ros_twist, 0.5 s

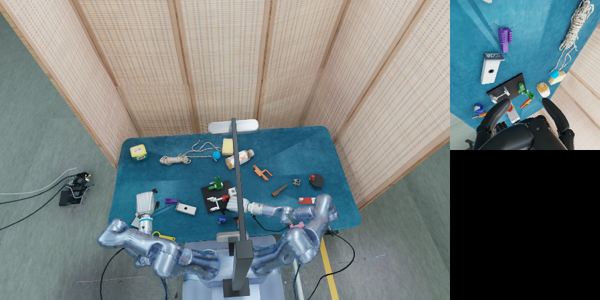R 260 2 76, -55 46 -70, 43 87 23, 47, tips -35 95 118, -52 130 136, -52 87 95, -55 85 65, -70 83 53. L 337 360 193, 49 -52 -71, 85 11 51, 41, tips 23 97 120, 45 126 140, 38 76 82, 48 74 63, 62 70 51. Camera -181 36 1406, 54 -2 -84, -6 -100 -1

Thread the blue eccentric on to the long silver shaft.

right_twist: {linear: {x: 0.000, y: 0.041, z: -0.033}, angular: {x: -0.02, y: 0.03, z: 0.11}}
right_gripper: {position: 0.054}
right_thumb: {thumb_x: 0.000, thumb_y: 0.000, thumb_z: 0.000}
right_index: {index_x: 0.000, index_y: 0.000, index_z: 0.000}
right_middle: {middle_x: 0.000, middle_y: 0.000, middle_z: 0.000}
right_ring: {ring_x: 0.000, ring_y: 0.000, ring_z: 0.000}
right_little: {little_x: 0.000, little_y: 0.000, little_z: 0.000}
left_twist: {linear: {x: -0.004, y: 0.055, z: 0.018}, angular: {x: 0.05, y: -0.09, z: -0.02}}
left_gripper: {position: 0.047}
left_thumb: {thumb_x: 0.000, thumb_y: 0.000, thumb_z: 0.000}
left_index: {index_x: 0.000, index_y: 0.000, index_z: 0.000}
left_middle: {middle_x: 0.000, middle_y: 0.000, middle_z: 0.000}
left_ring: {ring_x: 0.000, ring_y: 0.000, ring_z: 0.000}
left_little: {little_x: 0.000, little_y: 0.000, little_z: 0.000}
